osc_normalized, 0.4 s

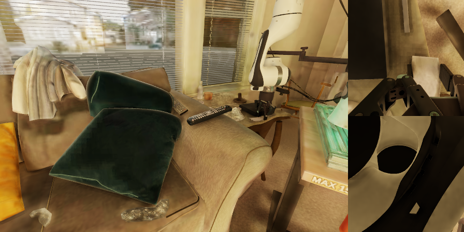R 300 -291 22, -4 -5 -100, -79 61 0, 43. Camera 224 786 462, 51 -75 -42, -83 -56 0

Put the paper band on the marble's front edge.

[0.004, 0.002, 0.002, 0.000, 0.000, 0.000, 0.26]
